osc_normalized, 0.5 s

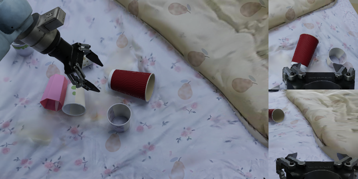R 309 -326 114, 80 22 -56, 29 -96 4, 104. L 556 140 125, -11 -62 -78, -99 3 12, 87. Camera 124 36 913, 45 1 -89, 2 -100 0

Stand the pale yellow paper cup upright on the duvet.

[0.000, 0.000, 0.000, 0.000, 0.000, 0.000, -1.00, 0.326, 0.082, 0.051, 0.290, 0.031, 0.212, -0.50]
